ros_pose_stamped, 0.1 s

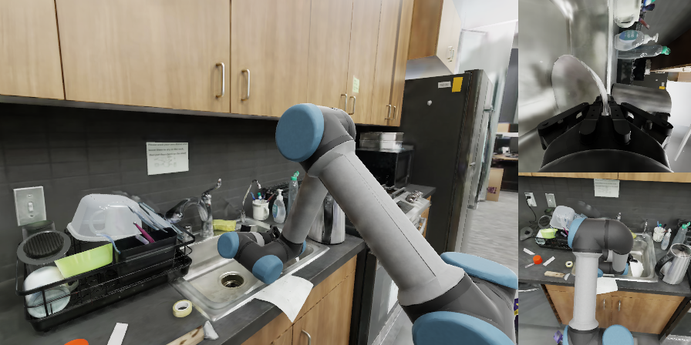R 565 -8 156, 22 -93 -30, 7 -29 95, 7. Camera -104 608 579, 79 -60 -17, -60 -80 2
pose: {position: {x: 0.5647, y: -0.0079, z: 0.1561}, orientation: {x: 0.801, y: 0.094, z: 0.068, w: 0.588}}
gripper: {position: 0.0067}

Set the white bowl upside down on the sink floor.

pose: {position: {x: 0.5617, y: 0.0043, z: 0.1568}, orientation: {x: 0.844, y: 0.100, z: 0.059, w: 0.523}}
gripper: {position: 0.0214}
